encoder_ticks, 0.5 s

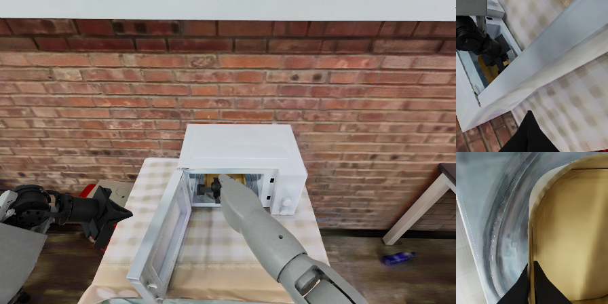R joints -34 5 36 51 70 -32 47, 744 71 74, 56 -1 -83, 83 -1 56, 3. L joints -8 45 10 -113 -21 -36 71, 492 325 304, 37 -60 -71, -52 50 -69, 0. Torso joints -205. Base. Camera 156 60 830, 74 0 -67, 0 -100 0
1663,2109,2459,2627,2844,1686,2581,3,1959,2560,2164,758,1808,1637,2853,0,-205,0,0,2048

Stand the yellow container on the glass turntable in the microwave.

1658,2109,2459,2624,2845,1686,2581,35,1959,2560,2164,758,1808,1637,2853,0,-205,0,0,2048
